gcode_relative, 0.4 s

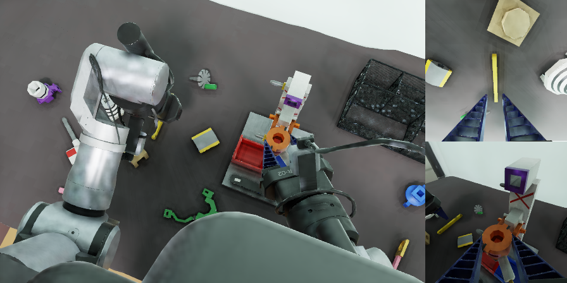R 392 -1 165, 75 55 -36, 59 -81 -2, 44. L 407 257 56, 16 1 -99, -1 100 1, 26. Camera 114 21 892, 30 12 -95, 36 -93 0

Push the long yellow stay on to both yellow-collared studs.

T1 G91 G1 X0.0 Y0.0 Z0.0 A0.0 B0.0 C0.0 S32.8
T2 G91 G1 X4.7 Y-1.1 Z-23.6 A-0.4 B0.3 C0.2 S24.6
